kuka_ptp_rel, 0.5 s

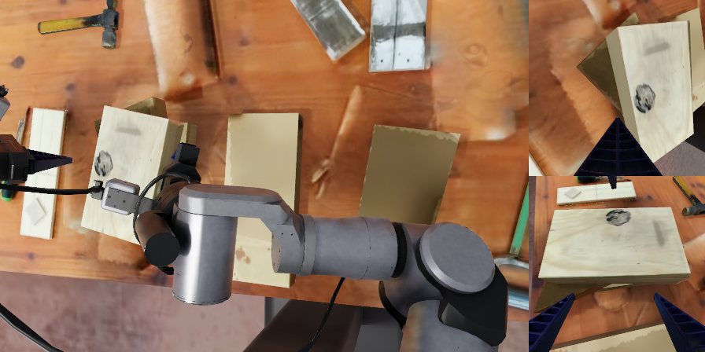R joints -57 -20 50 -115 -47 76 -80, 302 166 157, 17 67 -72, 97 -25 0, 103. L joints -31 87 -27 -80 118 80 115, 352 372 159, 8 -49 -87, -39 -81 43, 0. Camera 322 -210 804, 0 30 -95, 1 -95 -30

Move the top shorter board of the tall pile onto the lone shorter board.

R: PTP_REL {A1 -0.03, A2 0.48, A3 4.02, A4 4.34, A5 1.69, A6 -5.34, A7 -0.33}
L: PTP_REL {A1 1.58, A2 -2.03, A3 -1.22, A4 -1.72, A5 -1.80, A6 -3.55, A7 -0.52}
